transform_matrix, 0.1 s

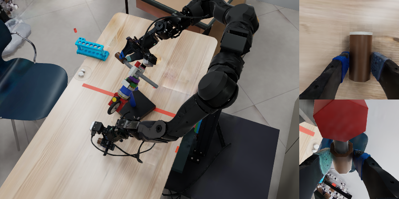R 392 1 278, 64 53 -55, 37 42 83, 25. L 384 252 15, 50 5 -87, 10 -99 0, 24. Camera -20 739 1240, 21 -52 -83, -93 -38 0
right matrix: -0.671 0.371 0.641 0.392 0.738 0.416 0.532 0.001 -0.069 0.830 -0.553 0.278; gripper: 0.025
left matrix: 0.863 0.103 0.495 0.384 0.090 -0.995 0.050 0.252 0.498 0.001 -0.867 0.015; gripper: 0.024

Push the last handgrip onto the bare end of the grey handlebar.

right matrix: -0.673 0.374 0.638 0.392 0.737 0.419 0.530 0.001 -0.069 0.827 -0.558 0.276; gripper: 0.000
left matrix: 0.863 0.103 0.494 0.384 0.090 -0.995 0.050 0.252 0.497 0.002 -0.868 0.014; gripper: 0.000
